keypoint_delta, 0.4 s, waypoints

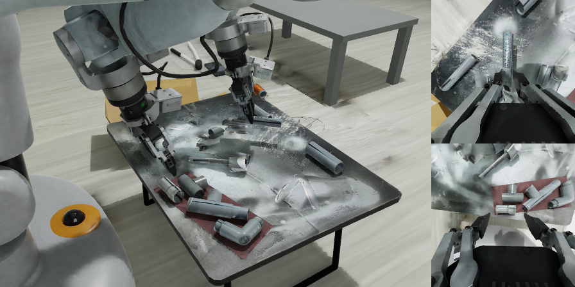R -101 476 665, 25 95 18, 58 0 -81, 71. L 88 500 891, 27 96 -1, -24 6 -97, 21. Camera 823, 0 54 84, 100 0 0

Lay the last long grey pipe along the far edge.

R500500500497500504503500496 L541501520500498508505498471
